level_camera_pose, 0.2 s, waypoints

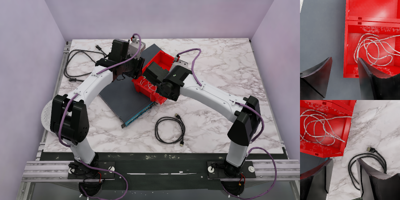R 75 770 460, 15 79 59, 91 11 -39, 44. L -67 787 588, 45 67 59, 82 -4 -58, 47. Camera 948, 0 88 48, 100 0 0
R519692365515579559591511461044 L483697397545567559582496442047

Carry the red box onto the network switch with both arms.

R521691374533576556580508441046 L484694400546562563581500441046
